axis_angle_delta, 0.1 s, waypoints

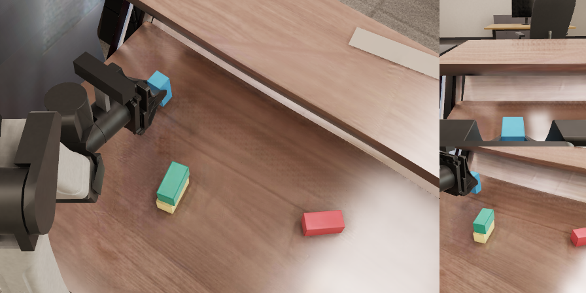R 398 178 58, 99 0 -15, 0 -100 -2, 24. Camera 56 -212 834, 37 27 -89, 59 -80 0

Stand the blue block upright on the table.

position: -0.1 -0.1 -1.9; rotation: -0.64 0.77 -0.01 2.8; gripper: 0.0
